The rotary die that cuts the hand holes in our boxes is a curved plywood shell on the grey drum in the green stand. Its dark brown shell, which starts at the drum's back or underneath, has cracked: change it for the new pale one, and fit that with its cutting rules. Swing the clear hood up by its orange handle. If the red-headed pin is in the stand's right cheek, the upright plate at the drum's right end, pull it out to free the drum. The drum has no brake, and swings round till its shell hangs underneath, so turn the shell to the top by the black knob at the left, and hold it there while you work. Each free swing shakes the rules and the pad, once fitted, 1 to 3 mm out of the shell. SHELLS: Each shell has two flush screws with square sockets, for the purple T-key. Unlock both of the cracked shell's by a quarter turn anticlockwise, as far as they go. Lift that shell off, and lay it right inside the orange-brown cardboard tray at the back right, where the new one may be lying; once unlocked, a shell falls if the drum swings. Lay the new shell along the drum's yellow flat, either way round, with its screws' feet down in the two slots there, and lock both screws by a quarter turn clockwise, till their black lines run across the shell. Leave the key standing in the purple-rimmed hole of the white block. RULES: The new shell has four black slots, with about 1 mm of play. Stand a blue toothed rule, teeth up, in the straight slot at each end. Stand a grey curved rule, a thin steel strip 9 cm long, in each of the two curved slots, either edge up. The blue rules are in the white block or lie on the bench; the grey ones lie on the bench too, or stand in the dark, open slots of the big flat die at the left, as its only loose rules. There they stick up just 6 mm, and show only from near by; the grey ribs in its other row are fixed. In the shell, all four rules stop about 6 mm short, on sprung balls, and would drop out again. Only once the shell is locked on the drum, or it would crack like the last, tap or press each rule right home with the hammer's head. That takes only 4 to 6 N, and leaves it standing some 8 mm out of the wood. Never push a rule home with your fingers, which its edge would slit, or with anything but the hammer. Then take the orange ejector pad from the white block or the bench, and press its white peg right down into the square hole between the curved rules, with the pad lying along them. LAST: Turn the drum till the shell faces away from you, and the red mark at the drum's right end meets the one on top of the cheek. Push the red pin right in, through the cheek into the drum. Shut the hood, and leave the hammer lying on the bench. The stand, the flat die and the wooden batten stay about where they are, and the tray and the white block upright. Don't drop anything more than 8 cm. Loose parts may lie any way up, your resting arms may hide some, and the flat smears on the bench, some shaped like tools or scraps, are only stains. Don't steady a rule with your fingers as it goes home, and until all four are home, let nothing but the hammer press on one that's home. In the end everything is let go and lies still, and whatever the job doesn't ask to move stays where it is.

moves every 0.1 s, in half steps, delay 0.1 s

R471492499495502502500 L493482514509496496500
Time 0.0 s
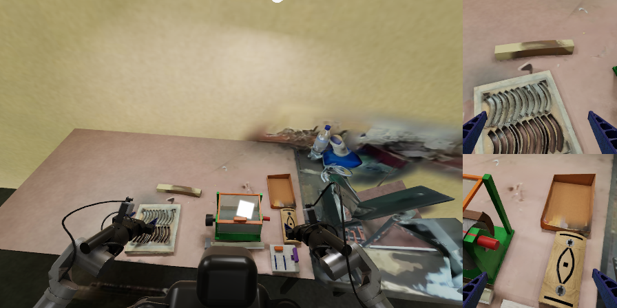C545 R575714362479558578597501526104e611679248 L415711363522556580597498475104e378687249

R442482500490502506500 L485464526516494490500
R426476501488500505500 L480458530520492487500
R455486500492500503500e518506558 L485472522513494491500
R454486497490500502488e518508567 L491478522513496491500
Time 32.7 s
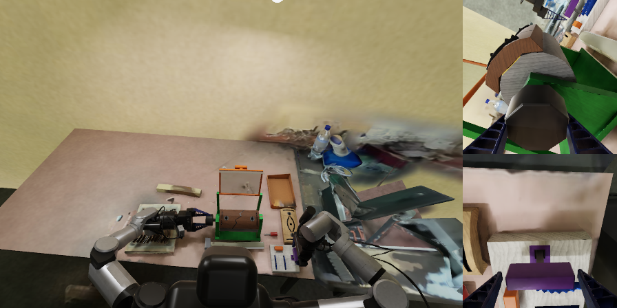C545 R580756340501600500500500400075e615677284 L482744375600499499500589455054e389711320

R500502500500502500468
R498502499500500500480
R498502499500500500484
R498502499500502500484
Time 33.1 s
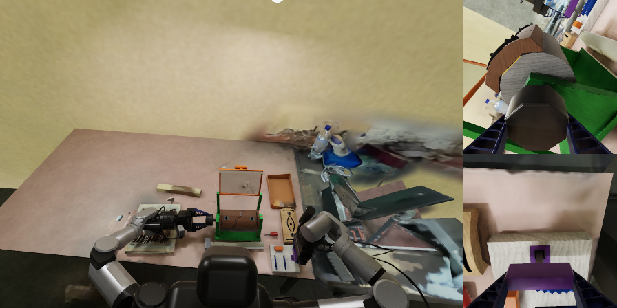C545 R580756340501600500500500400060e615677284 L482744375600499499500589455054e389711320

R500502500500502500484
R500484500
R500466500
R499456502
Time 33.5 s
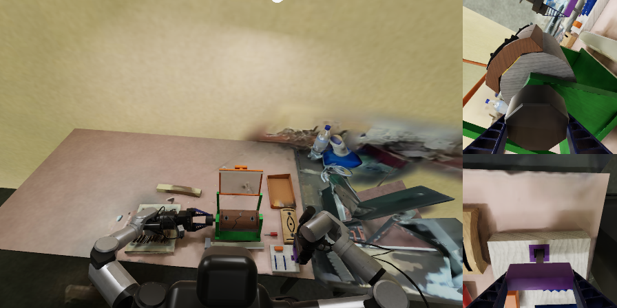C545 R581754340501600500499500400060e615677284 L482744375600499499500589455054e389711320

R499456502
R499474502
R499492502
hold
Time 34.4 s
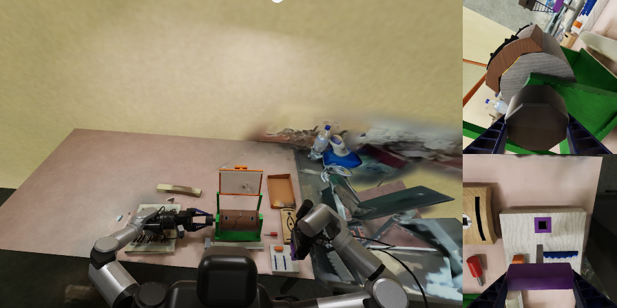C545 R574744342501600501500501400060e613674287 L482744375600499499500589455054e389711320

R460476514502496501490
R447470516
R438462521504496502490
R460476514
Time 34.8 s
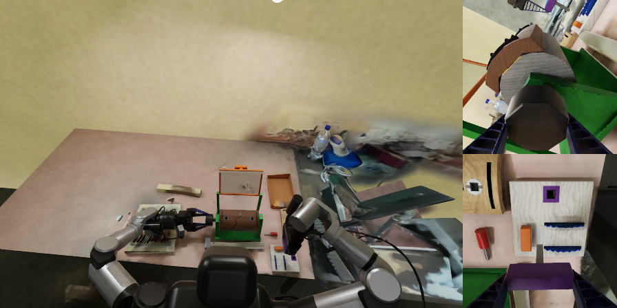C545 R564739344500600502502502400060e609669293 L482744375600499499500589455054e389711320

R460476514
R447470516501498503490
R437462520503496504490
R460476514
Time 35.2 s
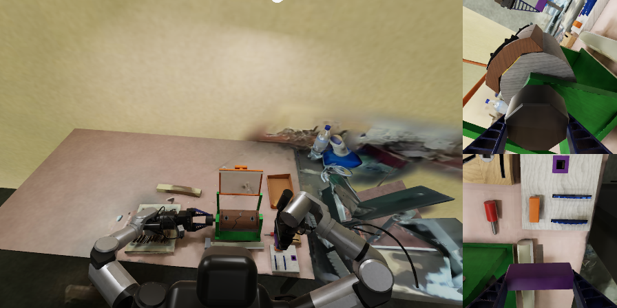C545 R554733347499600503504503400060e604664299 L482744375600499499500589455054e389711320

R459476515502498501490
R446470518502498501490
R437464520504498500490
R458476513
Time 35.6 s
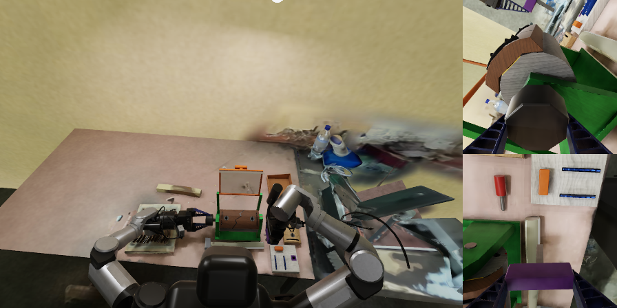C545 R544727350499600504506504400060e597660304 L482744375600499499500589455054e389711320

R457476514504498502490
R446472518505500503490
R435464519506500501490
R456476512
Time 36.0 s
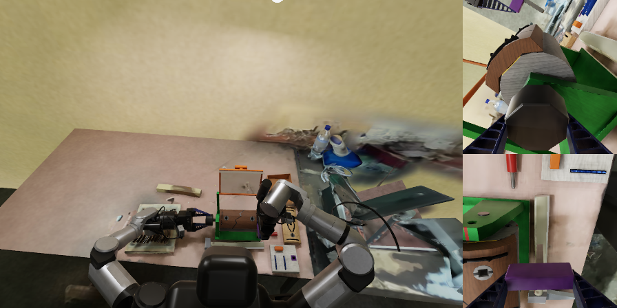C545 R534722353498600507507507400060e590656308 L482744375600499499500589455054e389711320

R457476514504498500490
R447472516506500501490
R435466519506500501490
R457478514
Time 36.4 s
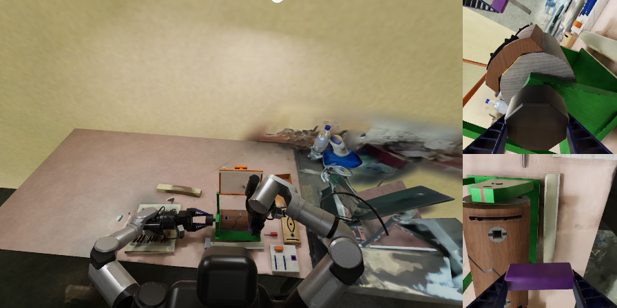C545 R524717356498599511507511401060e582652311 L482744375600499499500589455054e389711320

R457480514506502501490
R445474517512504499490
R432470520516504499490
R457480514509502500490
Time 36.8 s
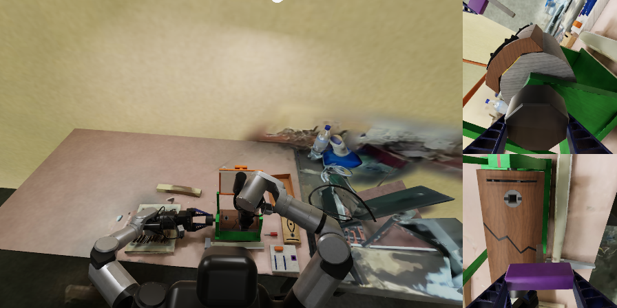C545 R514712359499599517506517402060e573649313 L482744375600499499500589455054e389711320

R462492514511504501490
R460500518514508498490
R460502514514506498490
R470502512512506499490
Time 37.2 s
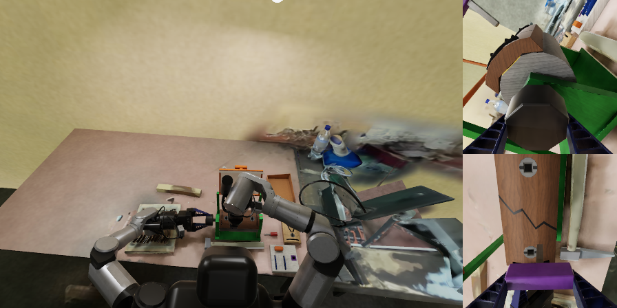C545 R505710362500597525502525403060e566646313 L482744375600499499500589455054e389711320

R475502510510504498490
R479502507505502498490e483502507
R488508505e493506510
R496512504
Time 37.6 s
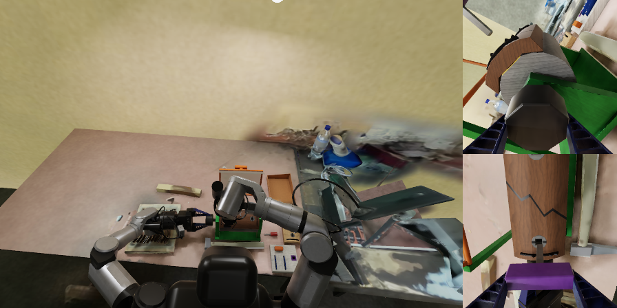C545 R501710364502595531500531405060e562646314 L482744375600499499500589455054e389711320

R500514504
R500514504
R500514504
R500512504
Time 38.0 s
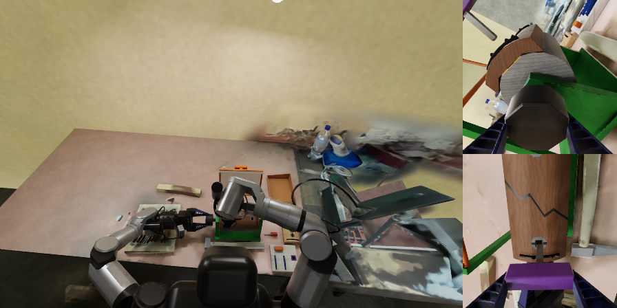C545 R501712365502595531500531405060e562646315 L482744375600499499500589455054e389711320

R499510502
R499506502
R499504502
hold
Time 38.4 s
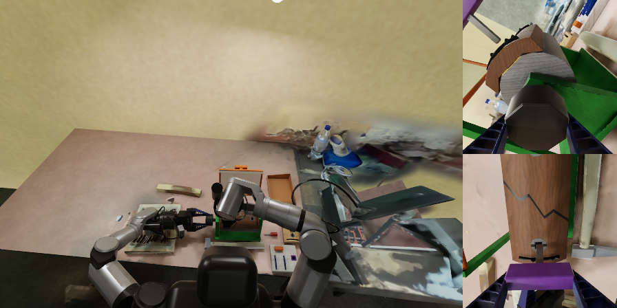C545 R501714365502595531500531405060e562647315 L482744375600499499500589455054e389711320

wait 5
R496506503504502500490
R494510504506504501490
R494508499
R497506501
R499508502
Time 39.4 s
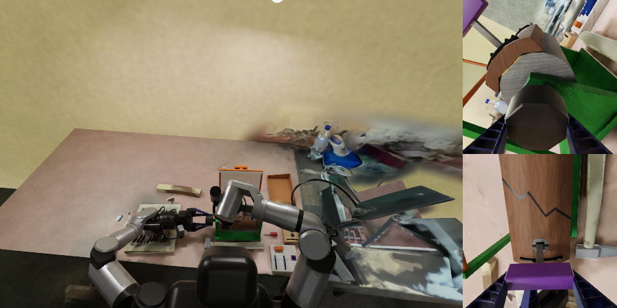C545 R500716366502594533498533406060e561647315 L482744375600499499500589455054e389711320

R501512503
R502508501
R501508503
R499508502
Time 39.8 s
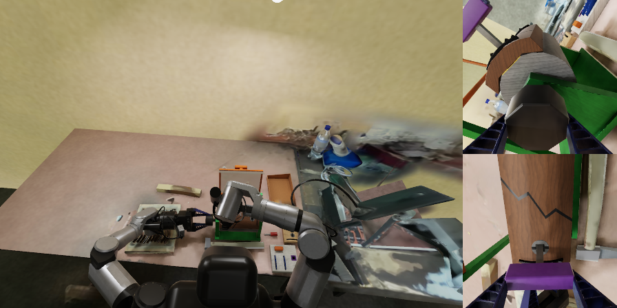C545 R500717367502594533498533406060e561647316 L482744375600499499500589455054e389711320

R502506501
hold
hold
hold
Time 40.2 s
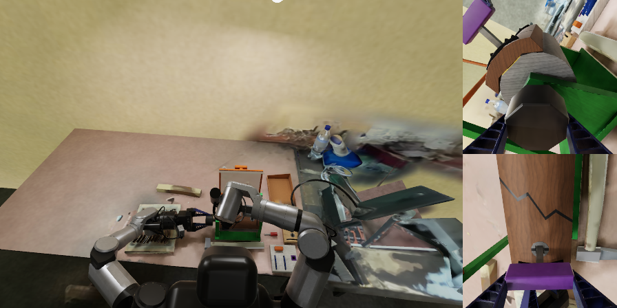C545 R500718367502594533498533406060e561647316 L482744375600499499500589455054e389711320

R500500500500464487490
R500500500499428475490
R500498500499418470490
R500498500499420470490
R497498501498420472490
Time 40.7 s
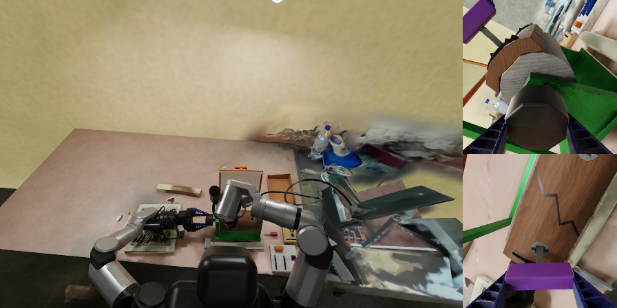C545 R500718367502594534549529417060e561649319 L482744375600499499500589455054e389711320

R497498501498418472490
R497498501498418472490
R497498501499420470490
R497498501499418470490
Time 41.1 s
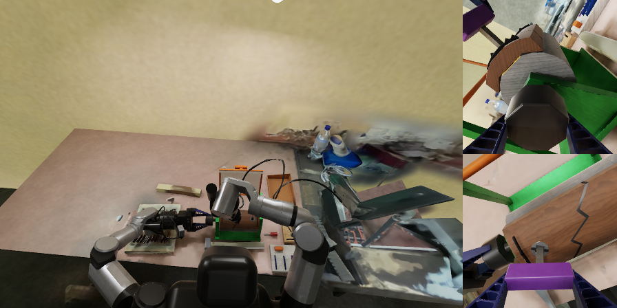C545 R500718367502594533592512462060e559652322 L482744375600499499500589455054e389711320

R497498501498418472490
R497498501499440479490
R496500500500462487490
R496500500501480494490
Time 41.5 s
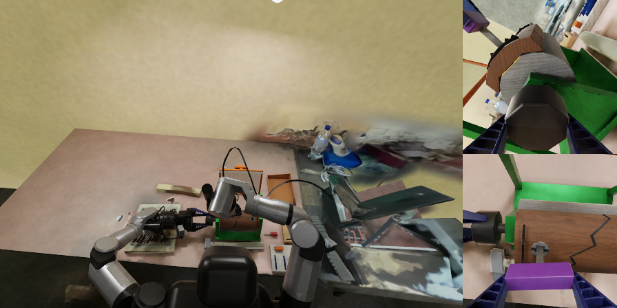C545 R500718367502594533599494511060e557654324 L482744375600499499500589455054e389711320

R496498500
R497498501499514506490
R497498501501530512490
R507482495500520509490
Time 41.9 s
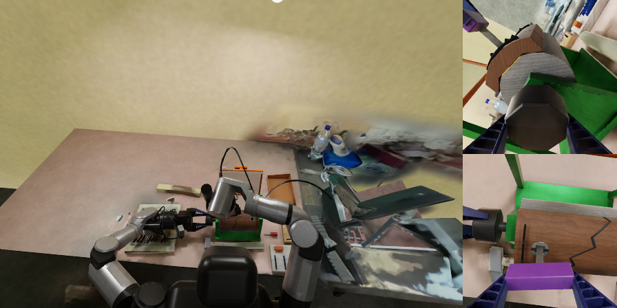C545 R500718367502594533600495509060e557654324 L482744375600499499500589455054e389711320

R517464488501506503490
R543468490501504503490
R561480494500504504490
R572490495497504505490e570494472
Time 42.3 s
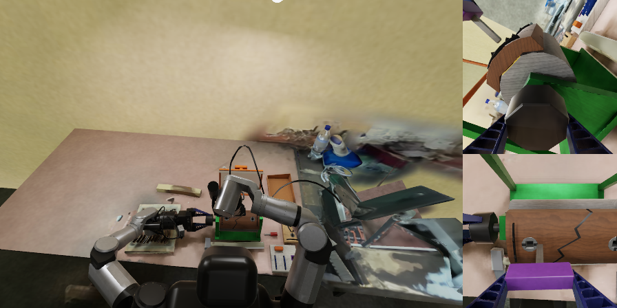C545 R506713365501594534600499501060e563652321 L482744375600499499500589455054e389711320

R570498494498504504490e563498471
R563500500
R550502498
R530504499
